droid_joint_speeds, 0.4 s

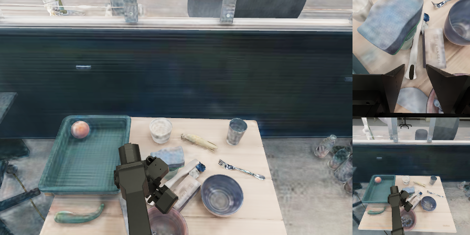R joints 13 126 106 -52 23 54, 498 43 87, 36 -32 -88, -70 -72 -3, 46. Camera 135 12 828, 67 -4 -74, -3 -100 2

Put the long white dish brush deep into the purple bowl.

[0.00, 0.06, 0.04, 0.01, 0.00, 0.02, 0.61]
